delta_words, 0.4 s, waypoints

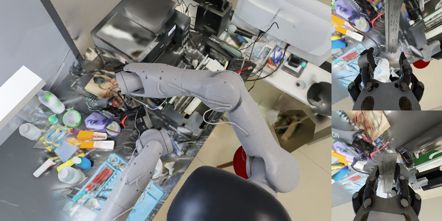R -133 995 444, -9 98 19, 92 0 40, 42. L -77 975 276, -18 88 43, 92 0 39, 66. Camera 1194, 0 94 35, 100 0 0

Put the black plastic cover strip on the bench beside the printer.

R right 0 close 42 L right 13 down 3 away 8 ccw 1 close 1
